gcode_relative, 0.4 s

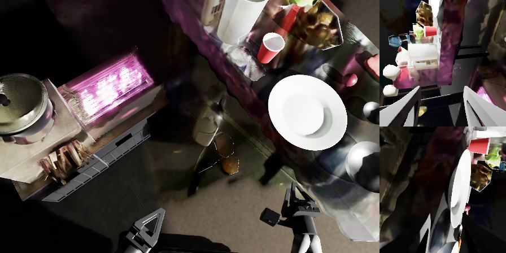R 528 -157 498, 92 1 -39, 39 0 92, 35. L 429 225 554, 82 -52 -24, -20 13 -97, 47. Base. Camera 440 205 1212, 33 -6 -94, 8 -99 9

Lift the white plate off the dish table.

T1 G91 G1 X0.0 Y0.0 Z0.0 A0.0 B0.0 C0.0 S34.7
M100 (base) 17.3 9.0 -1.2
